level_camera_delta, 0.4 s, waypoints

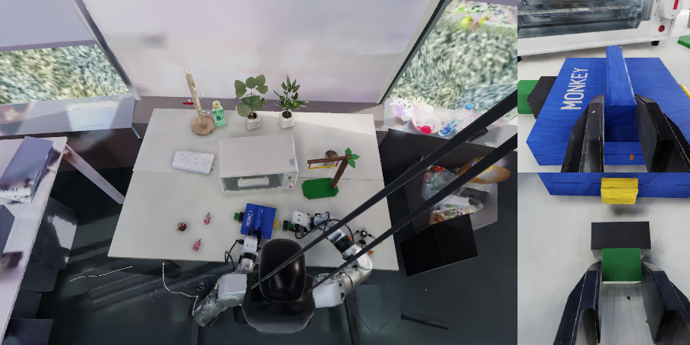R 126 1120 346, -71 70 12, 16 0 99, 24. L -19 1089 326, 20 15 97, 98 0 -20, 18. Camera 1137, -1 88 47, 100 1 0

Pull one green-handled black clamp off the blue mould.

R513502499498501499476 L497501501498498501482
